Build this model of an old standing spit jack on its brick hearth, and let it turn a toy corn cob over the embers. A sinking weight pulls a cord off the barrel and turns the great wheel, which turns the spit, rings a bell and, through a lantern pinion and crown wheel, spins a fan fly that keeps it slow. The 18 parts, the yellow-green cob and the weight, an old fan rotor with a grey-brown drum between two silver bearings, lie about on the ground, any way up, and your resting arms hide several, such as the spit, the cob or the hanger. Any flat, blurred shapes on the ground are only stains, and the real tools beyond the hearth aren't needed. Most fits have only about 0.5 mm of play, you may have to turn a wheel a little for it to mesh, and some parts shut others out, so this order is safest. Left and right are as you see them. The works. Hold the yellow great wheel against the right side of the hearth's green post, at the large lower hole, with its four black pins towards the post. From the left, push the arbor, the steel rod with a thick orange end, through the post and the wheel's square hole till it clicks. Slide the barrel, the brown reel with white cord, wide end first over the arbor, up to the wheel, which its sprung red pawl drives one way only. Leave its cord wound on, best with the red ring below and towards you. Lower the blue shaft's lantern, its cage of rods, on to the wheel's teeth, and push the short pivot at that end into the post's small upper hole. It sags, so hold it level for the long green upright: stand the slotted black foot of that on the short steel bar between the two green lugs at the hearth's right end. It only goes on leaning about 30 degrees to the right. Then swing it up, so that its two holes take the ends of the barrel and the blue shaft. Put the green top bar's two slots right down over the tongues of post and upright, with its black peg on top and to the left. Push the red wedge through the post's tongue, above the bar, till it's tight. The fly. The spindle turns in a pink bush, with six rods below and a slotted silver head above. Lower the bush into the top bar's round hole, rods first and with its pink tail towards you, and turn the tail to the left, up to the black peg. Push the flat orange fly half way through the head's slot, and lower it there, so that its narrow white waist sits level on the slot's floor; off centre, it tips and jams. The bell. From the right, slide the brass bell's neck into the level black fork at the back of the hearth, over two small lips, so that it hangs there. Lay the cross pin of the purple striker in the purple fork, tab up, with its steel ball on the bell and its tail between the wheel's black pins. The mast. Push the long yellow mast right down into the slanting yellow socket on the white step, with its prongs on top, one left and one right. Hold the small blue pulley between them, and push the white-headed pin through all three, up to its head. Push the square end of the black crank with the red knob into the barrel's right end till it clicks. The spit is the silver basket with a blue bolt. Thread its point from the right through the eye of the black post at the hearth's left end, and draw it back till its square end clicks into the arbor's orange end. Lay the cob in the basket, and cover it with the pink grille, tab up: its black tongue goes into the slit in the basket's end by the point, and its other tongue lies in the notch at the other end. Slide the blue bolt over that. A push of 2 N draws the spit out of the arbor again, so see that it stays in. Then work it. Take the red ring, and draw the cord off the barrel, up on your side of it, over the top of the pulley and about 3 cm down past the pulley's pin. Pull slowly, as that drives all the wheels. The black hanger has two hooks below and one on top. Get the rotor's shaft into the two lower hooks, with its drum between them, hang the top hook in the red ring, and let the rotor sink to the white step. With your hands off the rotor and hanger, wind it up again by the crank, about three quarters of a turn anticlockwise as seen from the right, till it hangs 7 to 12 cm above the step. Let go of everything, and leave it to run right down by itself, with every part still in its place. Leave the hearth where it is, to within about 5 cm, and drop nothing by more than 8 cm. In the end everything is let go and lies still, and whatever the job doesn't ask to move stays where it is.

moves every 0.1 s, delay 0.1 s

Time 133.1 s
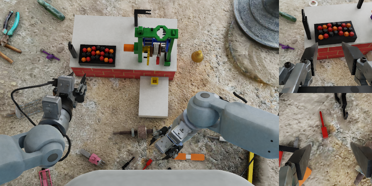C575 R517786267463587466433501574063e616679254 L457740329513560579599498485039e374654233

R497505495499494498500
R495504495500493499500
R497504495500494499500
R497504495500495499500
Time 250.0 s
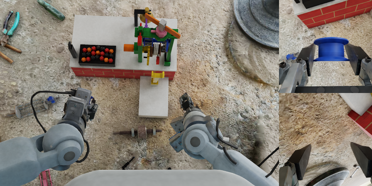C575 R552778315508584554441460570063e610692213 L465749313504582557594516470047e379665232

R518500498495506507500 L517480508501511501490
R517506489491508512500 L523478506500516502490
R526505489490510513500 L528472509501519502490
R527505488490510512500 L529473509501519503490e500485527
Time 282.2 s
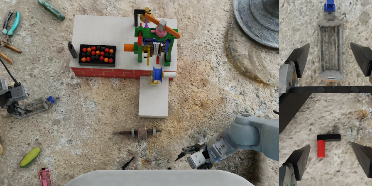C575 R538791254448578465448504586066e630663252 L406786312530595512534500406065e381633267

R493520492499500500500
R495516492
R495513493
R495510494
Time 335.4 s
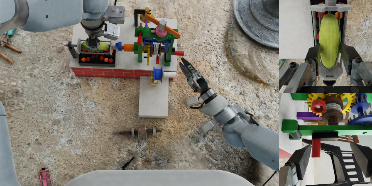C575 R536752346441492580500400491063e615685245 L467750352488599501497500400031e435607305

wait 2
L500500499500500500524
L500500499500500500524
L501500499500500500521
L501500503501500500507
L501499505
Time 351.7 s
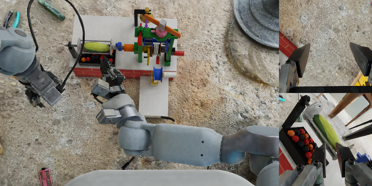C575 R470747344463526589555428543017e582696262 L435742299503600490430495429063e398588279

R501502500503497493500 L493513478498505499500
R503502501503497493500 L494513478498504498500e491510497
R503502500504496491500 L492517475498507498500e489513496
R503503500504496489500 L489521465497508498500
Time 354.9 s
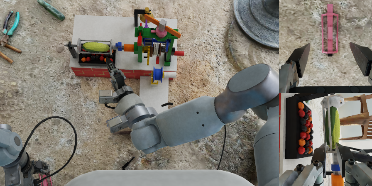C575 R474749344458525587503404528017e573671293 L417785242507597477404500472063e389625279

Re496497503 L499502499
hold
hold
hold
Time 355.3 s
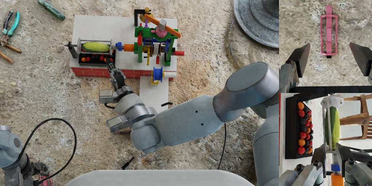C575 R474749344458525587503404528017e572671293 L417785242507597477404500472063e389627279

R498501506501500500500 L500513498499501500460
R496502511 L500523496499501500460
R495503512 L500523495499501500471
R496502510501500499500 L500519495499501500490
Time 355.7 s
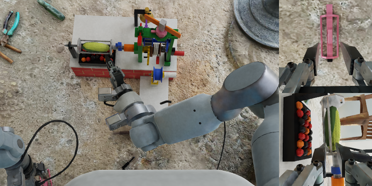C575 R473750348458524588503404527017e570671293 L417792241507597476404500473025e391633280

R497501507 L501516497
R497501506 L500513497
R498501504 L500508498
R498501503 L500507498
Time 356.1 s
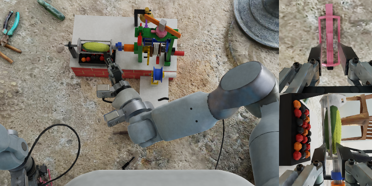C575 R472750350458523588502404527017e569670294 L417796239507597475404500474025e393637281

R498501503 L501507499
R498501503 L500508498
R498501503 L501508498
R498500503 L500508498
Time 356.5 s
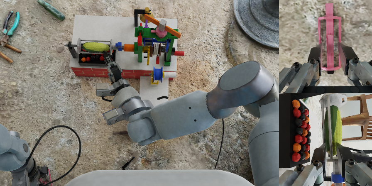C575 R471751351458523588502404527017e568670294 L417799239507597476404500474025e394640281

R498500502 L500505499
L500502500
hold
R499500500500500500483 L501501500500500500475
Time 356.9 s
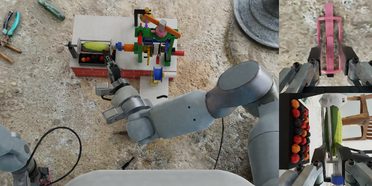C575 R471751351458523588502404527014e568670294 L418800239507597476404500474020e394641281

R499500500500500500483 L500500500500500500475
R499500500500500500490 L500500500500500500485
L500500500500500500489
L500500500500500500489
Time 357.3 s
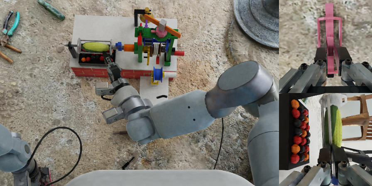C575 R471751351458523588502404527004e568670294 L418800239507597475404500474011e394642281

L500500500500500500489
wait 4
L499500500500500500514
hold
hold
L499500500500500500494
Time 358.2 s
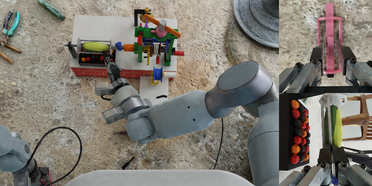C575 R471751351458523588502404527004e568670294 L418800239507597476404500474023e394642281

L499500500500500500491
L499500500500500500493
hold
hold
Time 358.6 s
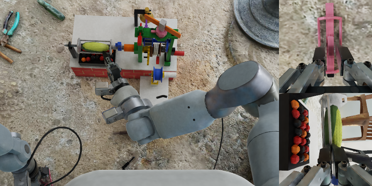C575 R471751351458523588502404527004e568670294 L418800239507597476404500474015e394641281

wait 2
L500498500
L501496500
L501496500499501500485
L501498499499501500485
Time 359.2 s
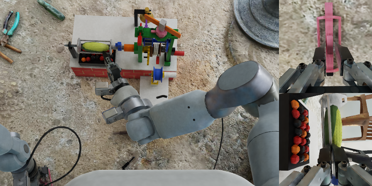C575 R471751351458523588502404527004e568670294 L417800239507597475404500474008e394641281

L501500500500500500492
L501500500500500500493
L501500500500500500493
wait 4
L497477504
L493454508
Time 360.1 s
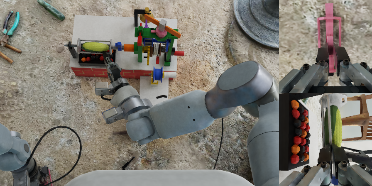C575 R471751351458523588502404527004e568670294 L416794240507597475403500474008e392633280

L493445518501497502493
L495447525502494503493
L498450532503492504493
L497452535503490505493e482453474
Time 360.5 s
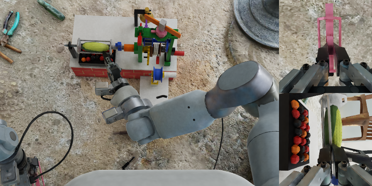C575 R471751351458523588502404527004e568670294 L413776248503597477406495467008e387617276

L498454539503490504493e483459471
L499456541503489504493
L500459545504488505493
L501460546504488504493e494474479
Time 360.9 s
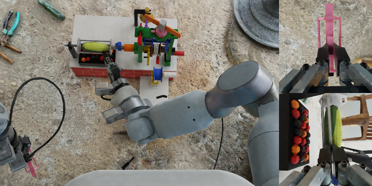C575 R471751351458523588502404527004e568670294 L412759263500598480413490451008e383602267

L503462547504487504493e494480480
L506464550504486503493
L508466553504485503493
L508467554504485503493
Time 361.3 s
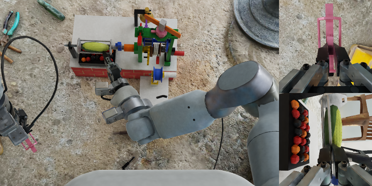C575 R471751351458523588502404527004e568670294 L414744280498598482426487434008e382594263

L510474547504487501493
L510480541504489500493e503496502
L509483535502489500493
L506489525502494500493
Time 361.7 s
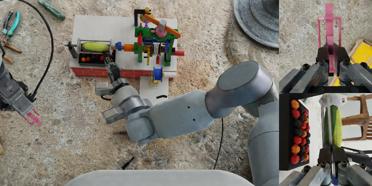C575 R471751351458523588502404527004e568670294 L419735296501599485439489422008e385590264

L507491524502494500493
L512490526501490499493
L515487535502489499493
L508492523502494500493
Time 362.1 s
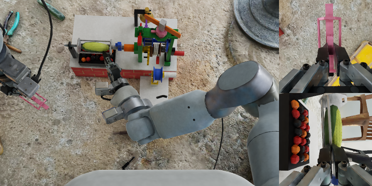C575 R471751351458523588502404527004e568670294 L424731307504599487449491414008e387590267

L511494522501494499493
L516495525500491497493e503508509
L519493534502490497493e504509510
L512495522502493498493
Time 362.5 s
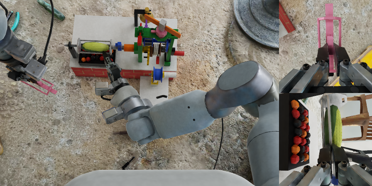C575 R471751351458523588502404527004e568670294 L430729317508599489459493409008e389591271

L514497521501494498493
L519498524500491496493
L522497531501490496493
L512498521501494498493
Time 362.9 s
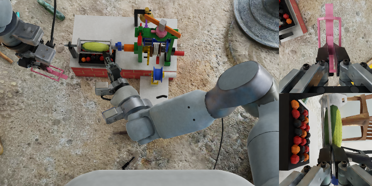C575 R471751351458523588502404527004e568670294 L438727327514599492470496405008e392594276

L515500520501495497493
L521502523500492495493
L525502529501491495493
L514501520501495497493e502512507
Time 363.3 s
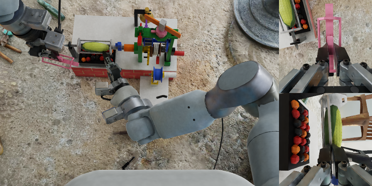C575 R471751351458523588502404527004e568670294 L445727335520598493479498402008e394597280

L516505518501495496493e502515507
L522509521501493494493
L526510525501493494493
L515506517500495496493
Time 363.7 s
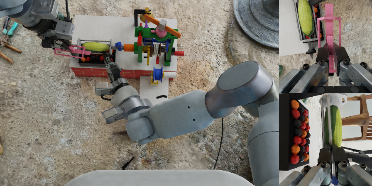C575 R471751351458523588502404527004e568670294 L454730343528596496486500401008e397602284

L516509516500496497493
L519511516500495496493
L521511515501496496493
L515509513501496497493
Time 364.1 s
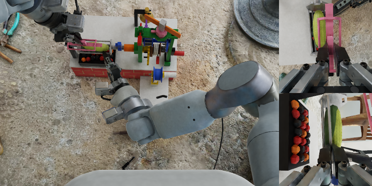C575 R471751351458523588502404527004e568670294 L462734349534594499493501400008e400607288

L509505508500498498493
L507505504e501509502
L508506503e501509502
L510506501
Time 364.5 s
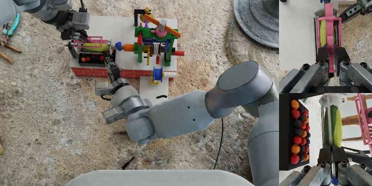C575 R471751351458523588502404527004e568670294 L466736351535594499494501400008e402611290

L508505501
L506504502
L506504501
L506504502
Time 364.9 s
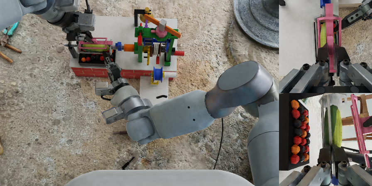C575 R471751351458523588502404527004e568670294 L468737351535594499494501400008e403612291

L506504501500499500493
L503503502
L501501501
hold
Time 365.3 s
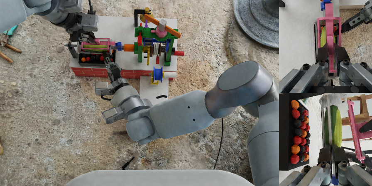C575 R471751351458523588502404527004e568670294 L470738351535594499494501400008e404613292

hold
L499502502501500499493
L499505503502499498493
L498506502
L497505501
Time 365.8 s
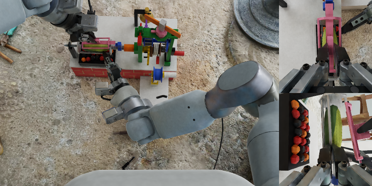C575 R471751351458523588502404527004e568670294 L469740352536593501495503400008e404614292

L496503502
L495502502
L495501501
L494501500
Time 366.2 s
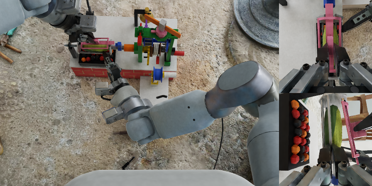C575 R471751351458523588502404527004e568670294 L468740352537593501495503400008e403615291

L493501500
L493501500
L494502501
L494502501
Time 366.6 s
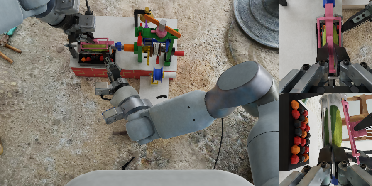C575 R470751351458523588502404527004e568670294 L468740352537593501495503400008e403615291

L494502501
L494502501
L494502501
L500500500500500500493
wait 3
L500501500
L501501500
R501500500 L501502499499500501493
R502500500 L501503499498500502493
L501502499
hold
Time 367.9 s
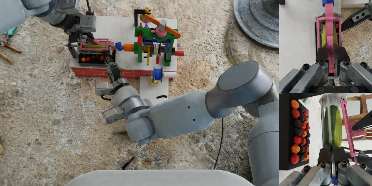C575 R471751351458523588502404527004e568670294 L468741352536593499495501400008e404615292

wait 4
L500500499
L498500499
L497500500
L496500500
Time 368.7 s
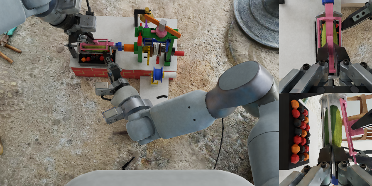C575 R471751351458523588502404527004e568670294 L468741352536593499495501400008e404615292

L497499500
L498499500
hold
hold
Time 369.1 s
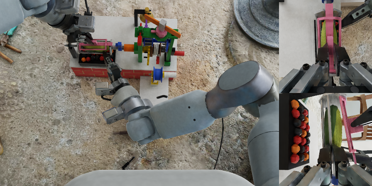C575 R471751351458523588502404527004e568670294 L467741352536593499495501400008e404615292

L500501500501500503493
L500503501502499506493
L501503500501500507493
L501502499501500507493
L501501500501500504493
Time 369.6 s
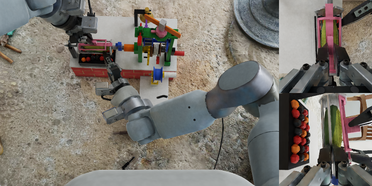C575 R471751351458523588502404527004e568670294 L467743352527596501496502400008e406613293

hold
hold
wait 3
L501500500500499499519
L501500500500499499519
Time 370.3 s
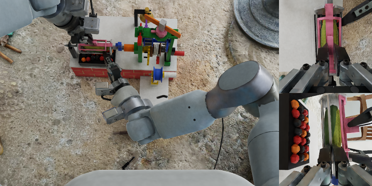C575 R471751351458523588502404527004e568670294 L467743352526596501496502400009e407613293

L500500500500500500516
L501500499500500500505
hold
hold
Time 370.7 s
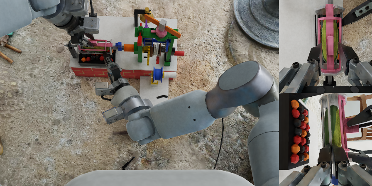C575 R471751351458523588502404527004e568670294 L467743352526596501496502400025e406612293

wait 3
L500491500
L499482500
L508479500500501499500
L516481499500501497500
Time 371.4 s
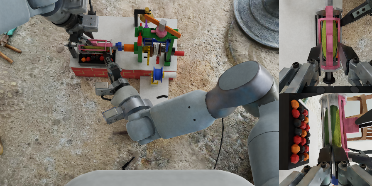C575 R471751351458523588502404527004e568670294 L468736352527596502497503400025e406610293

L526490497500501496500
L528497497499500496500
L526502496499501497500
L514503498e501509502
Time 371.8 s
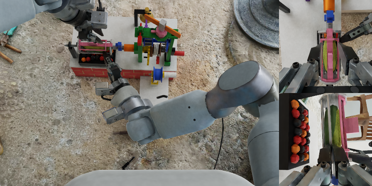C575 R471751351458523588502404527004e568670294 L478734351532595501496502400025e407610293

L511502500500500499500e499509501
L512501499500499498500
L512501499500500498500
L510502498
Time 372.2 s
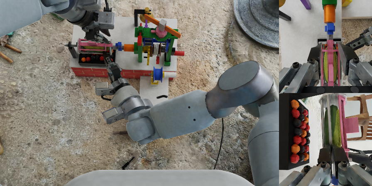C575 R471751351458523588502404527004e568670294 L482735352534594502496503400025e407612294

L509502498499500498500
L508501500
L507501500
L508501500500501499500
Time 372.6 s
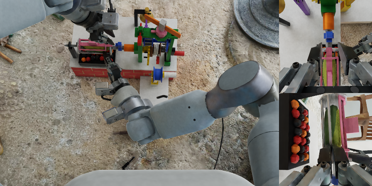C575 R471751351458523588502404527004e568670294 L486735351536593501496502400025e408613295

L506501499
L503502500
hold
hold
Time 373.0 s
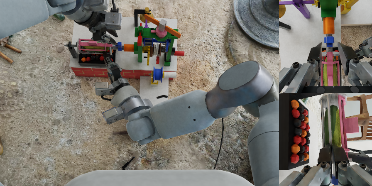C575 R471751351458523588502404527004e568670294 L487735351536593501496502400025e409614295

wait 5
L502506499
L504510499
L505512499
L503506500
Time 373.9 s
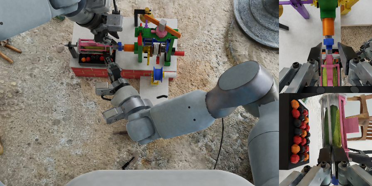C575 R471751351458523588502404527004e568670294 L488738351536593500495502400025e410615296

L502505500
L502506501
L502507500
L502507500
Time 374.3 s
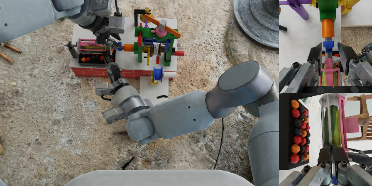C575 R471751351458523588502404527004e568670294 L489741351536593500495502400025e411617297

L503507501
L502505500
L501502501
hold
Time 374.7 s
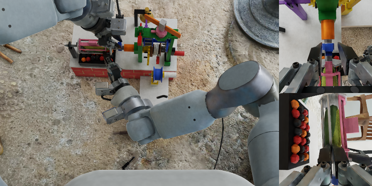C575 R471751351458523588502404527004e568670294 L490742351536593500495502400025e412618297

L500500501500499500494
L500500500500499500494
L499500500500500500488
L499500500500500500488
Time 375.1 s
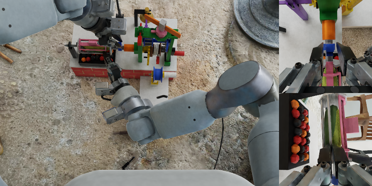C575 R471751351458523588502404527004e568670294 L490742351536593500496502400018e412618297

L499500500500500500490
L499501500500500500492
L499501499500500500493
L499501499500500500495
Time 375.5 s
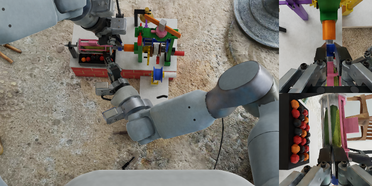C575 R471751351458523588502404527004e568670294 L490742351536593500496502400012e412618297

L499500499500500500495
L499500499500500500504
hold
hold
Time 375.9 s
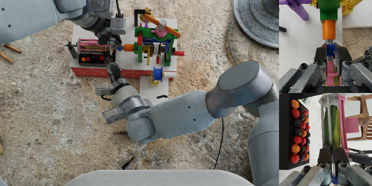C575 R471751351458523588502404527004e568670294 L490742351536593500496502400012e412618297

hold
L498501500
L495501500
L494501500
L493501500
L493501500
